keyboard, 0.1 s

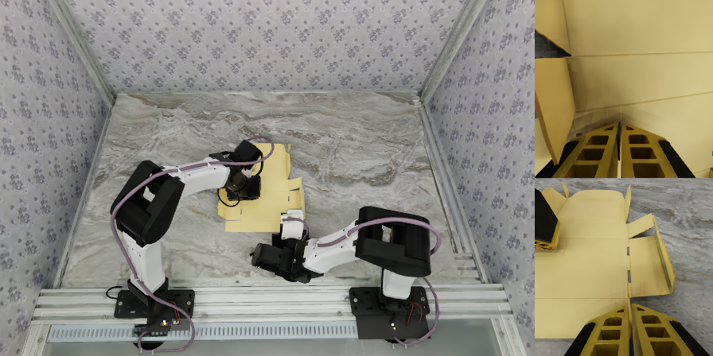R 64 914 393, 1 50 87, 100 -2 0, 1. L -49 927 499, 25 95 20, 97 -25 -5, 0. Camera 942, 0 86 52, 100 0 0

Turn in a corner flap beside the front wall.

R> r1 w1 k3 x1
